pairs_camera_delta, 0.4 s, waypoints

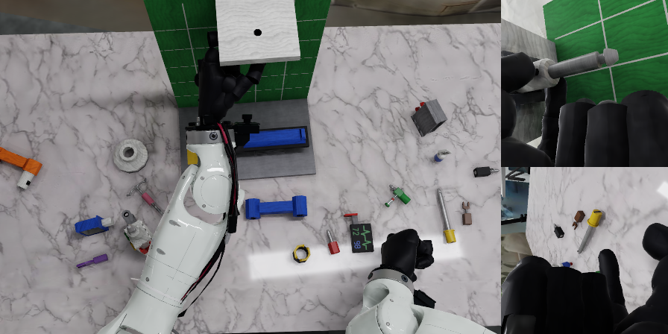R 322 186 1034, 50 38 78, -26 92 -29, 36, tips -21 -133 199, -8 -174 194, -30 -137 94, -13 -136 82, 2 -128 80. L 8 -188 837, 81 -45 -37, -36 -89 29, 21, tips -29 151 185, -20 170 179, -29 139 85, -18 136 76, 1 130 70. Camera 1124, 0 -29 -96

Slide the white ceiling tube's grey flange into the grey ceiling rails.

R: position x=+0 y=+0 z=+0 grip=+3 thumb thumb_x=+1 thumb_y=-1 thumb_z=+0 index index_x=+0 index_y=+1 index_z=+0 | L: position x=+0 y=-2 z=+0 rotation rx=+0.2 ry=+0.1 rz=-0.1 grip=-21 thumb thumb_x=+0 thumb_y=+0 thumb_z=+0 index index_x=+0 index_y=+0 index_z=+0
